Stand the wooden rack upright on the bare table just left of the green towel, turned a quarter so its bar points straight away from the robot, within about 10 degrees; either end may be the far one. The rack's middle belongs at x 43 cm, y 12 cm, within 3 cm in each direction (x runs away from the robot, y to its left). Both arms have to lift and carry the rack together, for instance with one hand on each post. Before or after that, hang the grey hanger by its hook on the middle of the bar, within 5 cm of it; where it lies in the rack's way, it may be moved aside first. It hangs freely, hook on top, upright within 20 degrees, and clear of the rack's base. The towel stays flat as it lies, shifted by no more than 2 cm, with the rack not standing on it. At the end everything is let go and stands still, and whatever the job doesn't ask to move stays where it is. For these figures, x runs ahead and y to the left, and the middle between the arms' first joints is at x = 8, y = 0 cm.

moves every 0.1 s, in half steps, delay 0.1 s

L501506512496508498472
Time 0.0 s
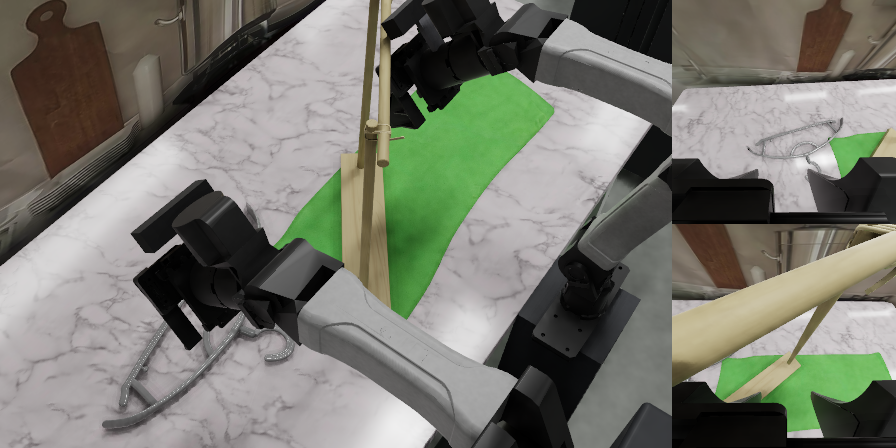C553 R527704457443570543560499580074 L457702370441566547565503576074

L504512522492514496472
L505528546485532494484
L514550567476548488506
L525574589469566483500
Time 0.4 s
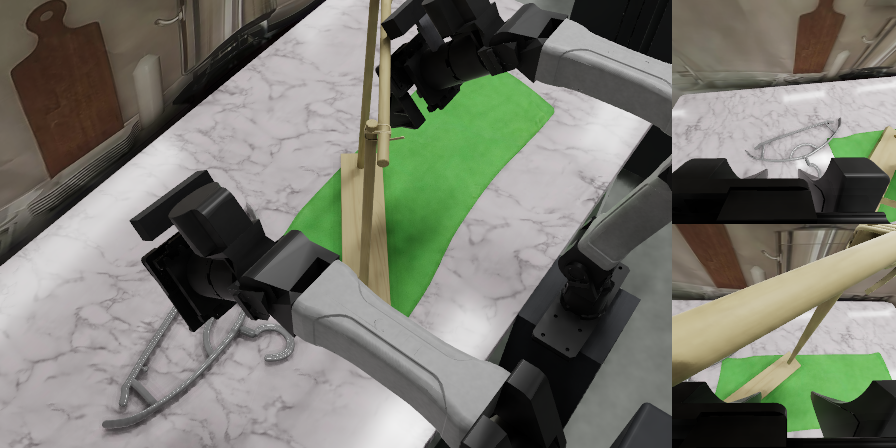C553 R527704457443570543560499580074 L456701374444566550570505572046

L534586597465578481500
L541590602464584482500
L545592601465588484500
L551596602470590488500
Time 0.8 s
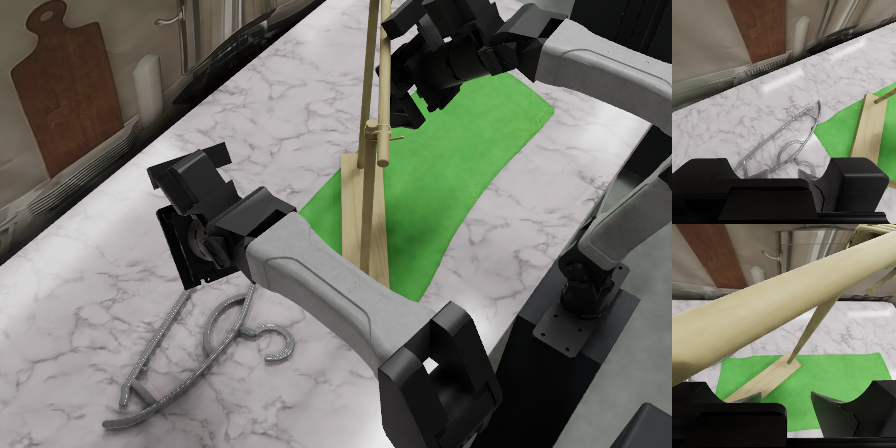C553 R527704457443570543560499580074 L458712392469577555591508541045

L555600601473592488500
L552608584479582489500
L548610572483572491500
L538604536487548493500
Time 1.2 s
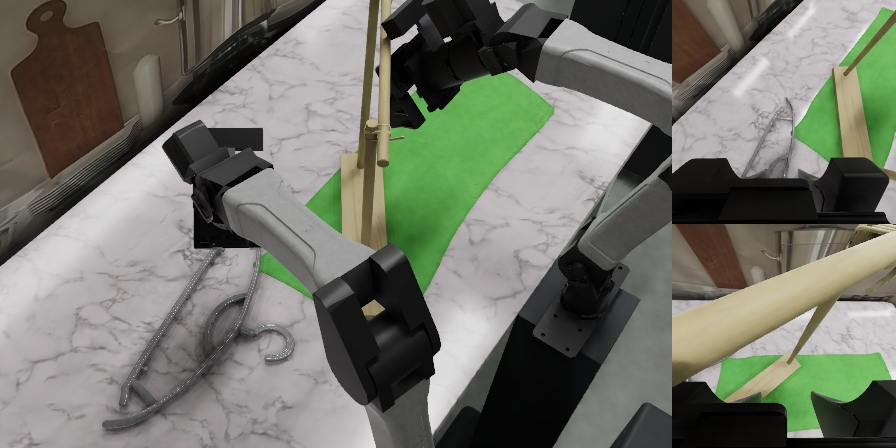C553 R527704457443570543560499580074 L464726411495584554600506499045

L525592516491532495500
L514576505496518498500
L510576500498510497500
L510564497496506495500
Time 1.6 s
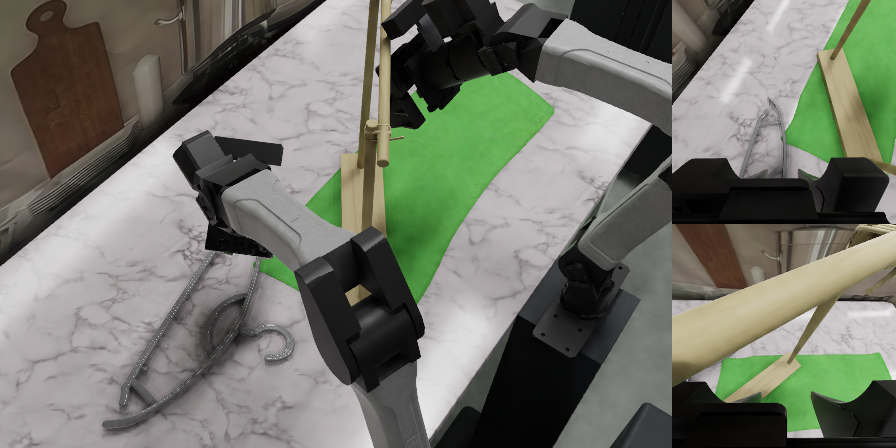C553 R527704457443570543560499580074 L467737415504586551598505484045

L509550498496506495500
L509536498496504495500
L510534497496504495500
L512536493492504493500
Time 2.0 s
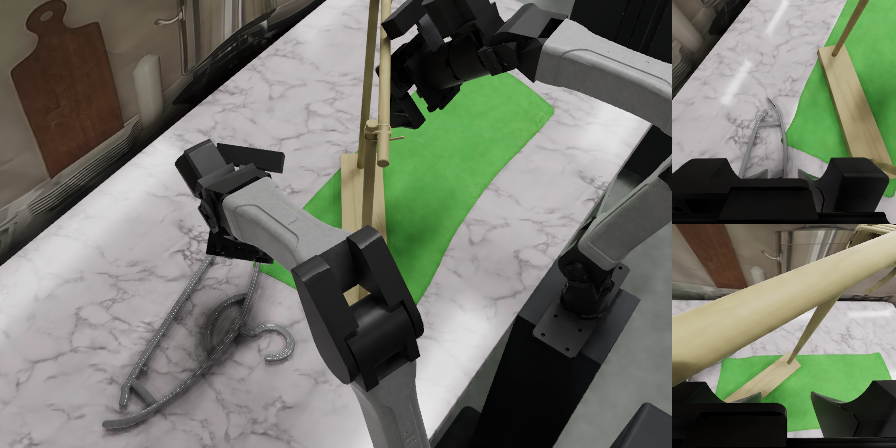C553 R527704457443570543560499580074 L466739415504585553598506483045

L513536490492504493500
L514536489492504493500
L514536489491502492500
L514536489491502492500
L514536489491502492500
L514536489491502492500
L514536489491502492500
L514534489492502493500
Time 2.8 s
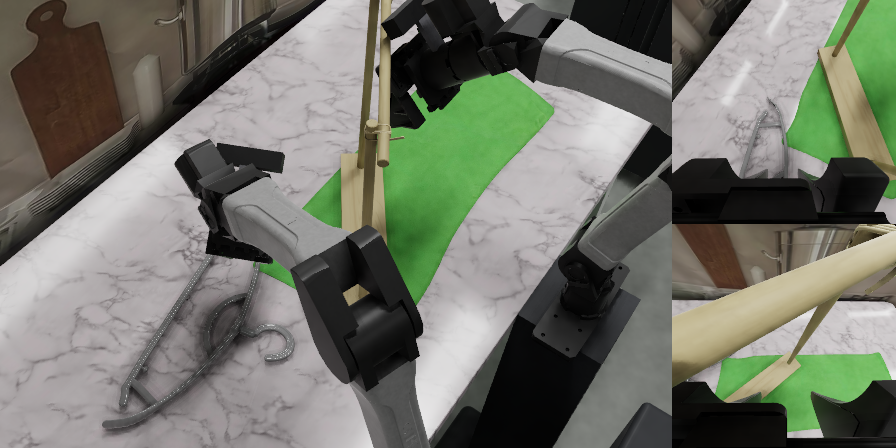C553 R527704457443570543560499580074 L466740416504585552598506482045

L513524490494502495500
L508512494
L504502499
L503500500
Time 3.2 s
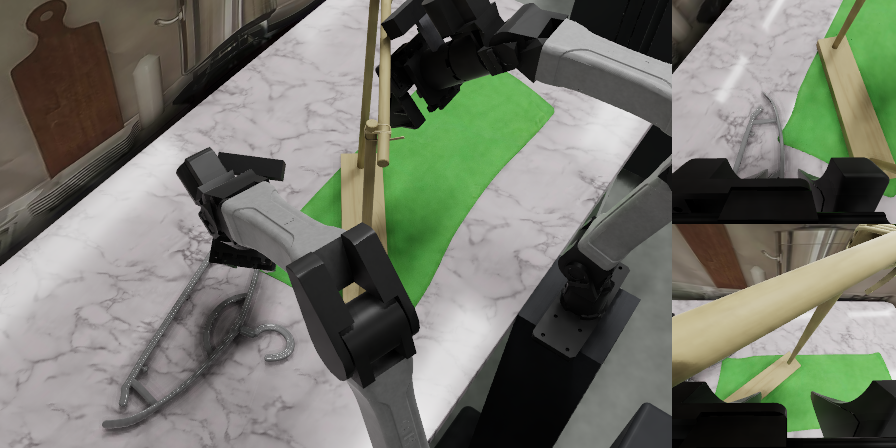C553 R527704457443570543560499580074 L467744414506586550598503482045

L504500499
L503500500
hold
hold
L504500499
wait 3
L502508499
L499516498500504500500
L496536498
L493556498500506500500
L492564499
L488562501
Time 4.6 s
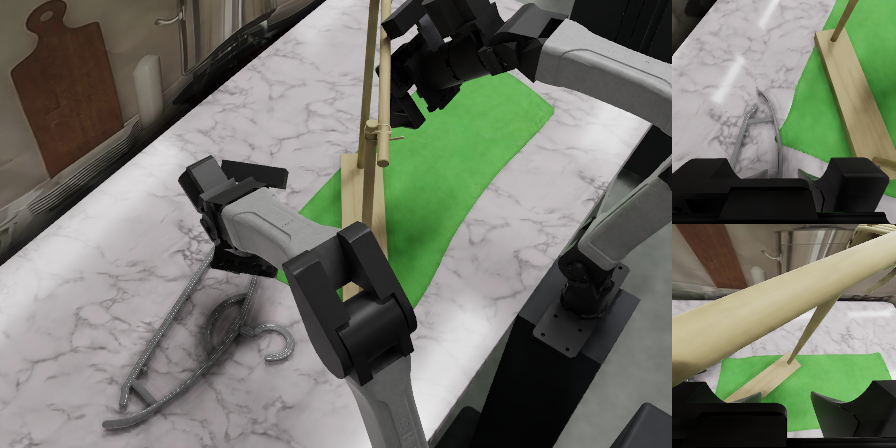C553 R527704457443570543560499580074 L468749414509587549598502479045

L488544507
L486530511506500505500
L484522512506500505500
L487520510505500504500
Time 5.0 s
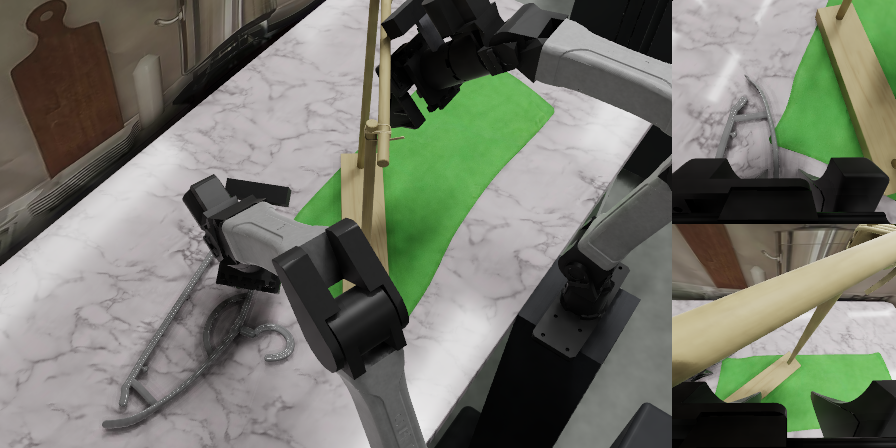C553 R527704457443570543560499580074 L469757413510587548597501478045

L489514506502500503460
L491512505502500503460
L493512500501498502468
L492512499501498502490
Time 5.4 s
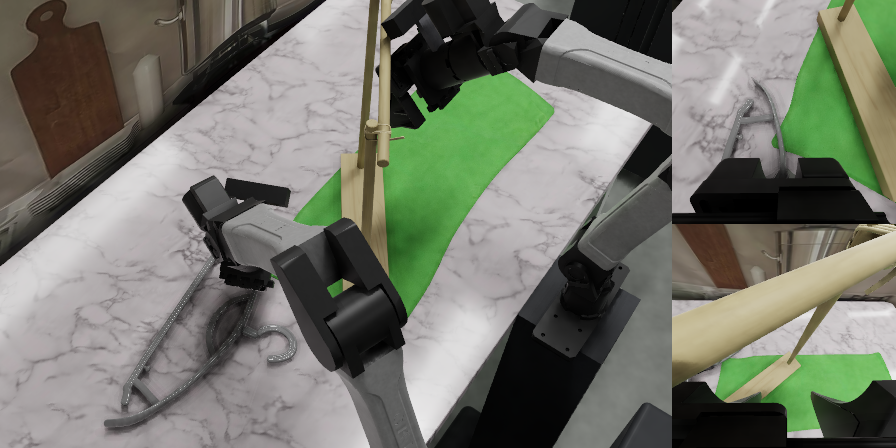C553 R527704457443570543560499580074 L468758414509587549597502477009

L492512496500498500493
L492512496500498500493
L493512498500498500493
L493512498
L493512498
L496512498
L495512496
L493512498
L496512498
L494512499
L495512496
L495500496
L495488496
L486464488500496500493
L479438479500492500493
L454424457500484500493
L432414441502476503493
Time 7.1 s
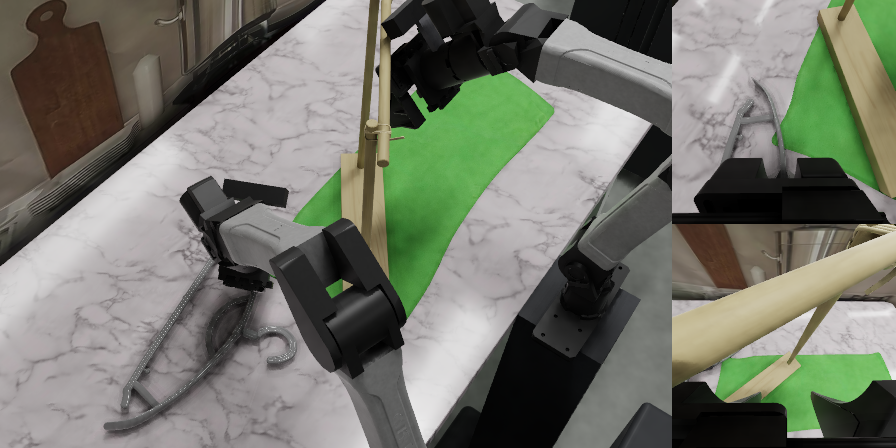C553 R527704457443570544560499580074 L467757413510587548598500478008

L412416429505470506493
L404422425506466508493
L404438428507466510493
L405450429506468508493
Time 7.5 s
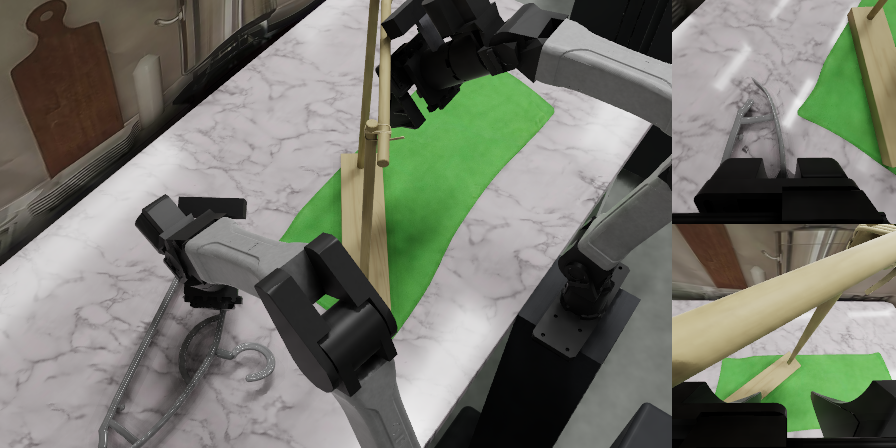C553 R527704457443570544560499580074 L455753400504588548600499494008

L407456428506468508493
L407460428505468509493
L405468429505468509493
L405478432505468509493
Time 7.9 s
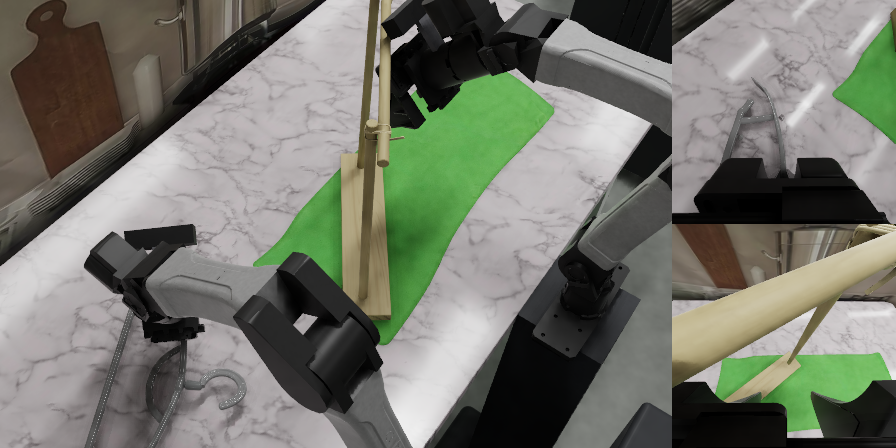C553 R527704457443570544560499580074 L442752387496588548599499511008

L415498442503472508493
L424518450502474506493
L444526470502482506493
L457522487502488509493
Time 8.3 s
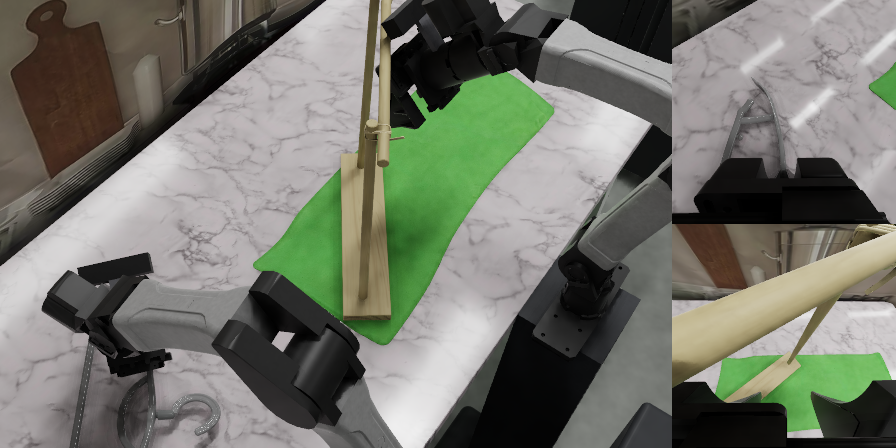C553 R527704457443570544560499580074 L431755376489587547597499524008

L468512497503492510493
L476510498502494509493
L482506496500494507493
L485502497501494504493
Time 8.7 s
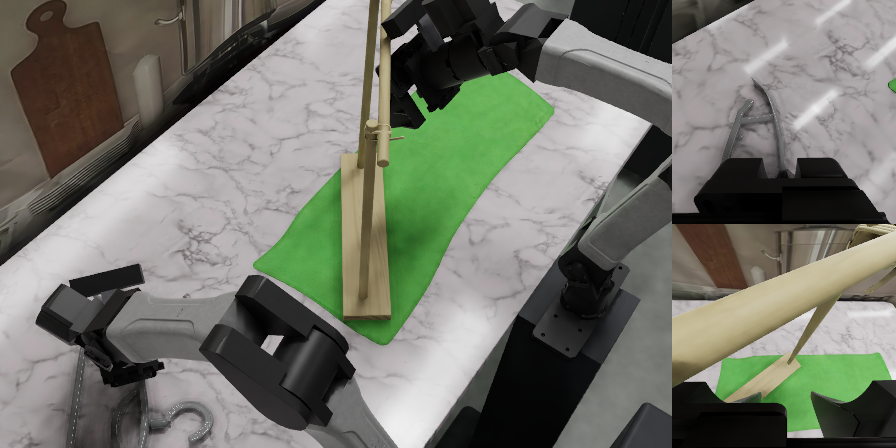C553 R527704457443570544560499580074 L428758376486587548596501526008

L488500494500494503493
L489500496500494503493
L489500496500494503493
L489500496500494503493
L489500496500494503493
L489500496
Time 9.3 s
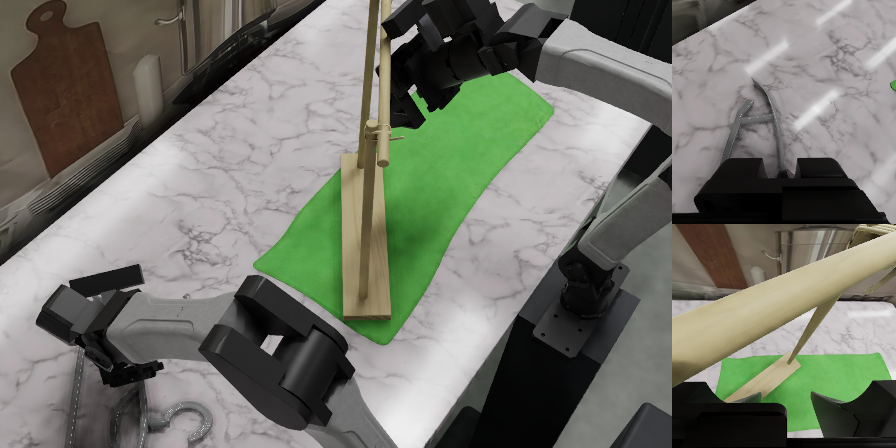C553 R527704457443570544560499580074 L428758376485586548596501527008

L491500495
L494500495
L495500494
L498500494
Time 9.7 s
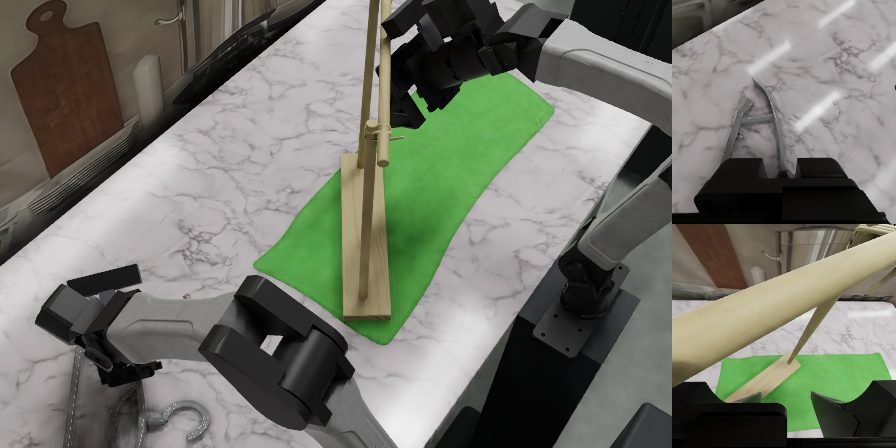C553 R527704457443570544560499580074 L427758376484586548596502528008

L498500494
L498500494
L498500494
L498500494
L498500494
L498500494
L499500496
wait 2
R501502502502500503481 L500500497500500500523
R504502502505502506481 L500500500500500500523
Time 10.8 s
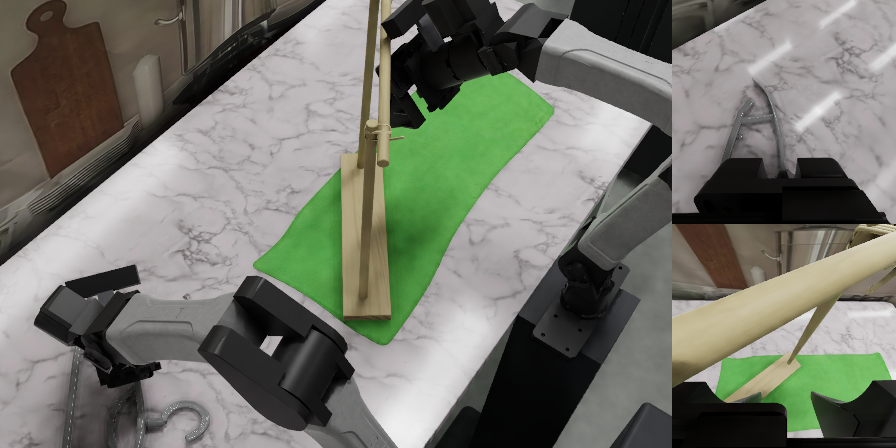C553 R527704457443570544560499580068 L426758376483586548596502529008

R505506506509502515493 L500500500500500500521
R509516508513504520509 L504500502
R507526515517506525500 L504484502499502498523
R499524518519506528500 L505468504499502498525
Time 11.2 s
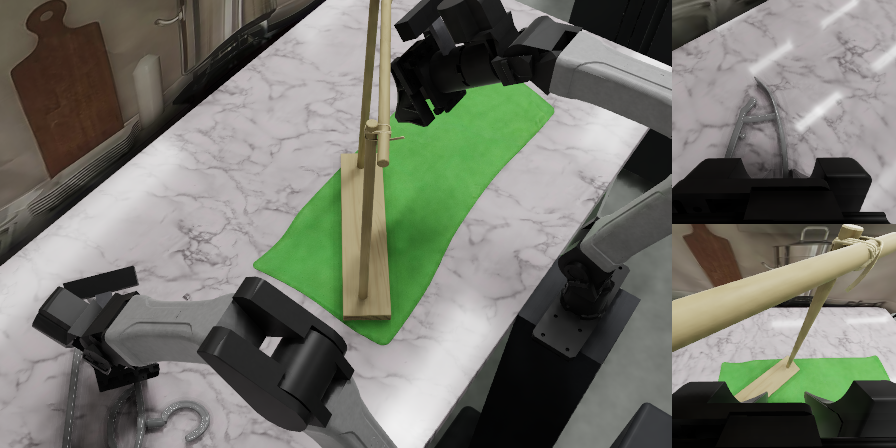C553 R529704457439563548561500579054 L426758375482586548595503530035

R490518523521506534500 L512432506500502497515
R485512527524506537500 L515396509
R481508527526506540500 L536376520505502504500
R478506527527506542500 L562364531509502508500
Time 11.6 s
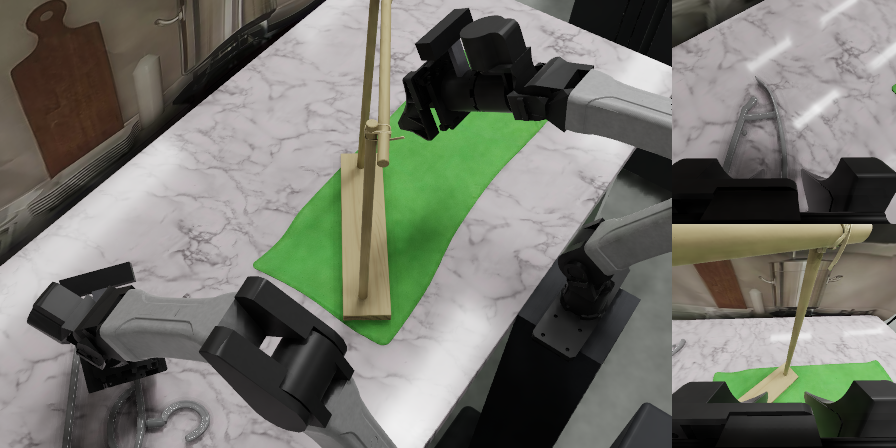C553 R530709459432549555564500577054 L426754374485587546595501530055

R476504528527506542500 L605372538511502511500
R478502530527506542500 L641392548514504512500
R479498531527508542500 L661420548519504511500
R479496531527508542500 L654432546523500513500
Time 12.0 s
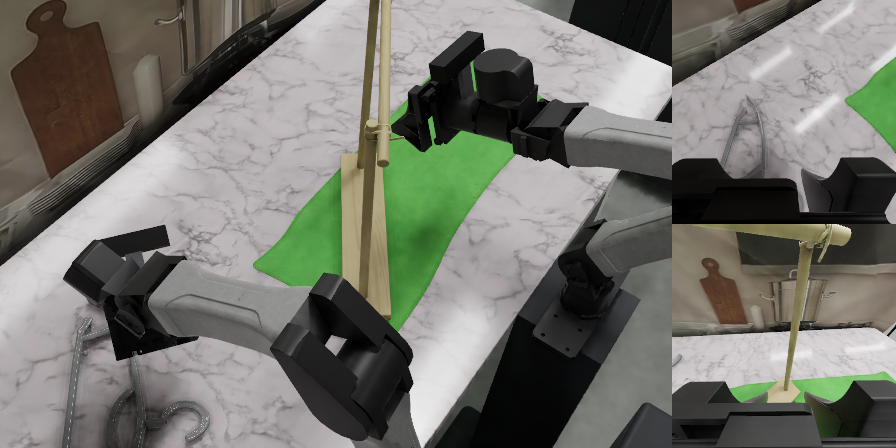C553 R527713461427530561565503576054 L442737379481584550596505528055

R478494530525508539500 L641434543532498518500
R479498529521508534500 L634430543537498522500
R485494524516506528500 L634430543545498523500
R489490519514506525500 L634428543550500522500
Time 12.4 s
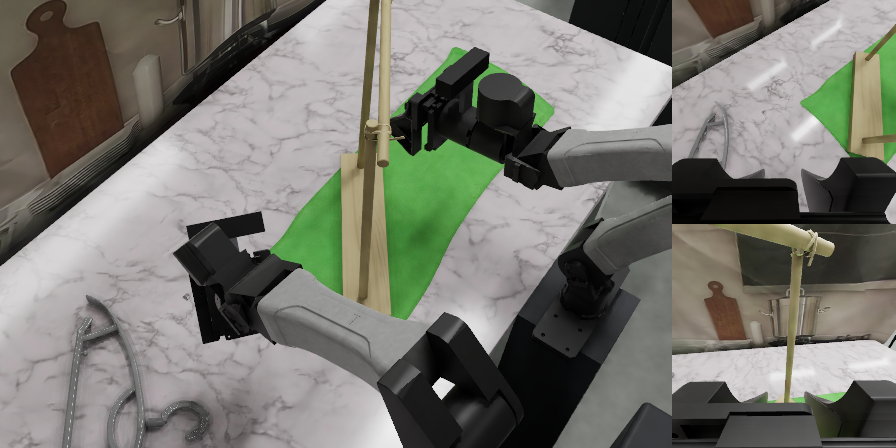C553 R524715465425512565566505575054 L468731383477577559596508526055

R496490511509504518500 L636432542557504519500
R500498507506504511500 L637432541562506515500
R504508502 L629434537563508510500
R506518501 L620436534562508502500
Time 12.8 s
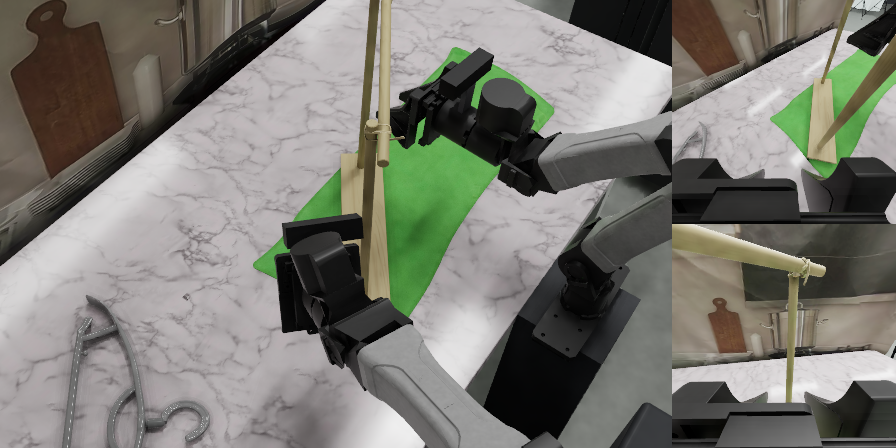C553 R522711467425500566566506575054 L493725388476558578597511521055

R506528501495504496500 L591442536556506497500
R507532500494502495500 L569452538549506495500
R507532500494502495500 L539464541536502495500
R507532500494502495500 L522472541528500496500
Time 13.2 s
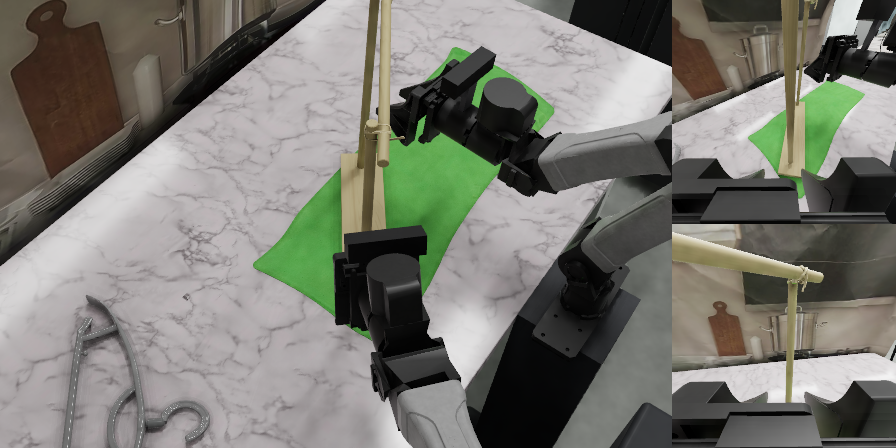C553 R522710467425498566566506575054 L509721393482539590598507517055

R506532498494502495500 L509472531520498497500
R506532498494502495500 L507476520516500498500
R504532499494502495500 L509478508512502499500
R506532498494502495500 L511482504510502500500
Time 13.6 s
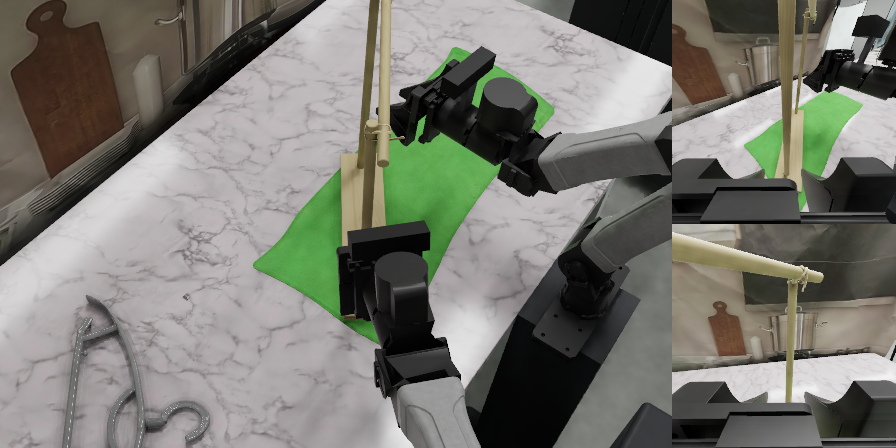C553 R522710467425498566566506575054 L509719397481533592598504519055

R507532500494502495500 L510486503507504500500
R507532500494502495500 L511488501506504501500
R506532498494502495500 L511488501504504499500
R506532498494502495500 L511488501504504499500
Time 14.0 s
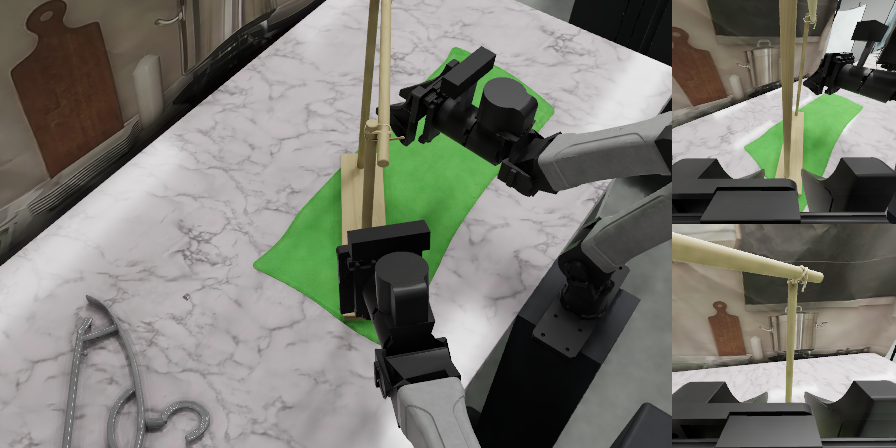C553 R522710467425498566566506575054 L509719397480532593598504519055

R506532498494502495500 L511488501504504499500
R507532500494502495500 L511488501504504499500
R507532500494502495500 L511488501504504499500
R504528499495502496500 L511488501504504499500
R504526499495502496500 L508488501
R504526499495502496500 L506490501
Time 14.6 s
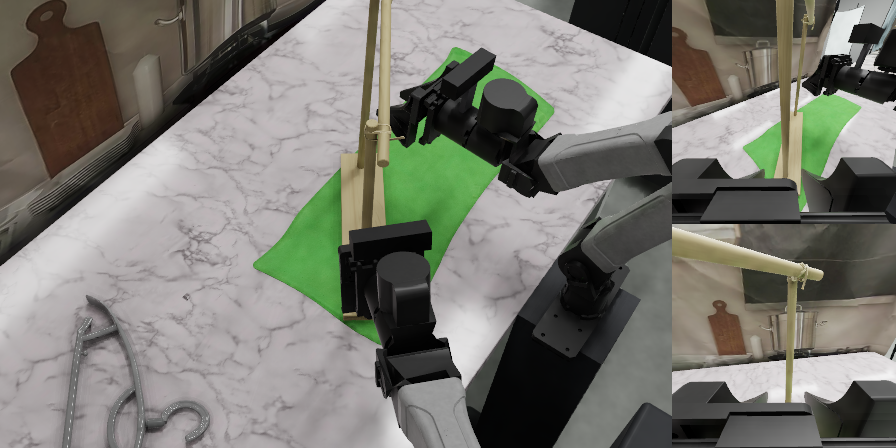C553 R522711467425499566566506575054 L510718397481531593598504518055

R504526499495502496500 L503494500
R504524499495502496500 L503496500
R503524500495502496500 L503496500
R504524502 L503496500
R504524502 L503496500
R503524500 L503496500
R503524500 L503496500
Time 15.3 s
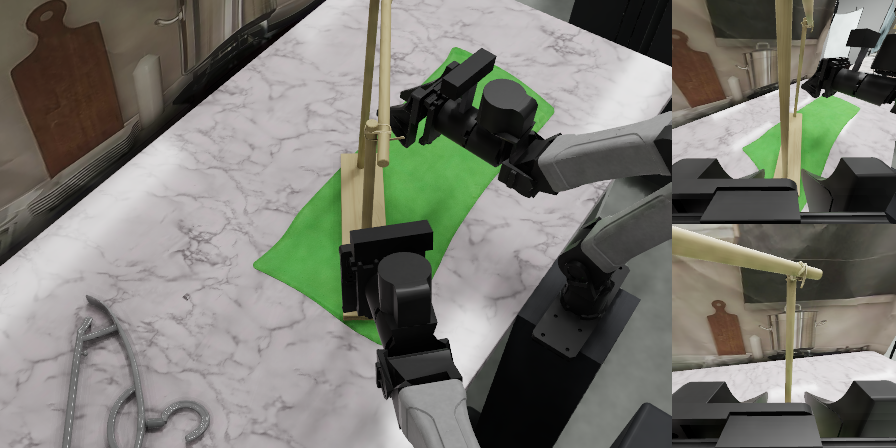C553 R522711467425499567566507574054 L510718397481530593598504518055

R504524499
R504524499
R504524499
R504522499
R499526506 L499502508
R494528512495500496500 L498506514
R482534526494500495500 L496514531
R472530539495500496500 L494520545499500498500
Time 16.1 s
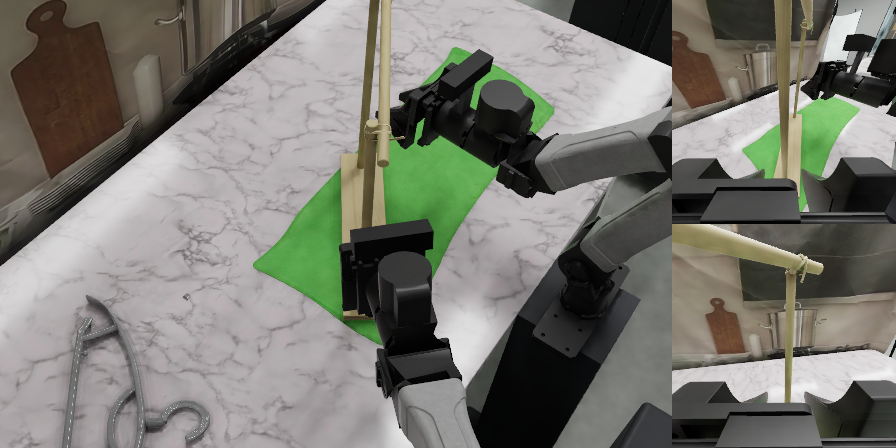C553 R522713468426501567567507574054 L510718398482530594598504518055

R458516550 L491522560
R449498555 L490514569
R451486548502498506500 L488496570507500500500
R456484539503498508500 L490480566513500500500
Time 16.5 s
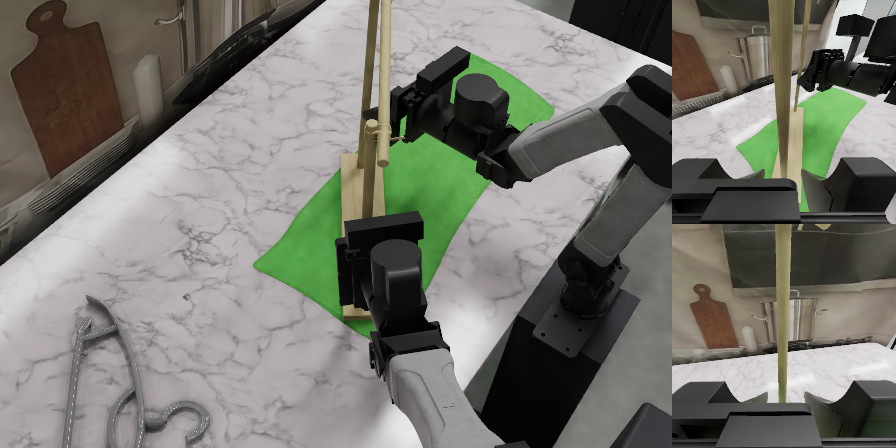C553 R516719476427507568568507573054 L509727405482537591598503518055

R466486528502498506500 L490472556514500502500
R473494524 L491476547511500501500
R483500513501498502460 L494482532508500501460
R489500509501498502460 L496484521507500500460
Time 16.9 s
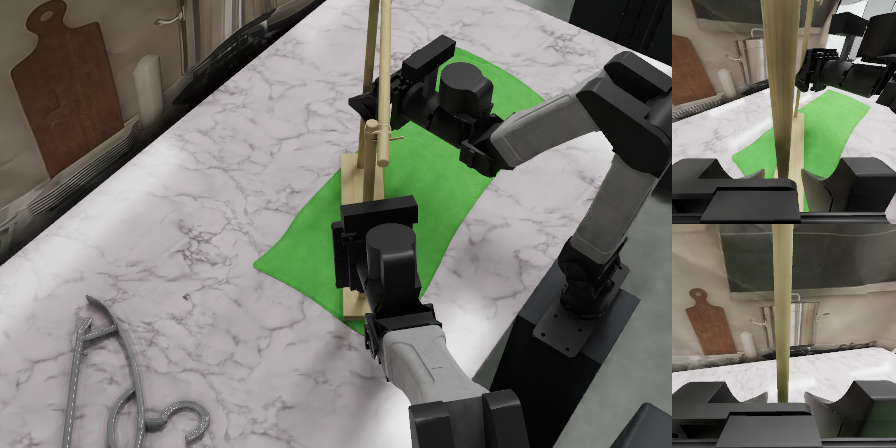C553 R511717480427505568568507573048 L508726411482534592598503518048

R494500505501498502460 L497486515506500501460
R494500505500498500481 L497488512506500501480
R495502506500500500489 L499490511504500499488
R496502508500500500489 L499490511504500499488
